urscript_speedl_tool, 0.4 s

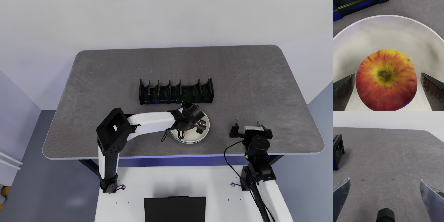R 342 785 435, 13 21 97, 99 -2 -13, 85. L 87 838 471, 21 83 52, 92 1 -39, 81. Camera 904, -2 84 54, 100 3 0

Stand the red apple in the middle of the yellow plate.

speedl(in_tool([0.000, 0.000, 0.000, 0.00, 0.00, 0.00]), a=5) # right
rq_move(0) # right
speedl(in_tool([0.003, 0.000, -0.033, 0.00, 0.00, 0.00]), a=5) # left
rq_move(0) # left
